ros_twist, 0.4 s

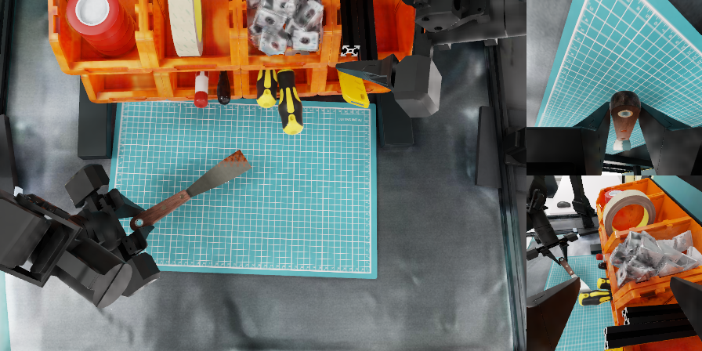R 63 -117 335, 16 83 -54, 98 -18 2, 86. L -109 162 60, 21 -42 -89, 87 49 -3, 22. Camera -177 -11 789, 18 -2 -98, -3 -100 1

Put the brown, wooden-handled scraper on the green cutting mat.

right_twist: {linear: {x: 0.000, y: 0.000, z: 0.000}, angular: {x: 0.00, y: 0.00, z: 0.00}}
right_gripper: {position: 0.086}
left_twist: {linear: {x: 0.019, y: -0.032, z: -0.081}, angular: {x: -0.04, y: -0.15, z: -0.41}}
left_gripper: {position: 0.000}
